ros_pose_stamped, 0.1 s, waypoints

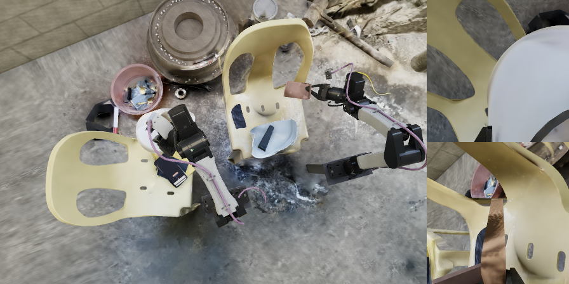R 378 -183 205, 54 68 -49, 9 -63 -77, 11. L 303 467 446, 22 72 -66, 69 -59 -41, 7. Camera 171 303 1388, 8 -2 -100, -26 -97 0
right_pose: {position: {x: 0.3785, y: -0.1826, z: 0.2050}, orientation: {x: -0.860, y: 0.083, z: -0.276, w: 0.421}}
right_gripper: {position: 0.0110}
left_pose: {position: {x: 0.3033, y: 0.4669, z: 0.4464}, orientation: {x: -0.858, y: -0.308, z: -0.246, w: 0.329}}
left_gripper: {position: 0.0069}

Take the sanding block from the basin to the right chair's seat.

right_pose: {position: {x: 0.3511, y: -0.1853, z: 0.1504}, orientation: {x: -0.825, y: 0.235, z: -0.135, w: 0.496}}
right_gripper: {position: 0.0000}
left_pose: {position: {x: 0.2391, y: 0.5150, z: 0.3868}, orientation: {x: -0.828, y: -0.470, z: -0.125, w: 0.280}}
left_gripper: {position: 0.0000}
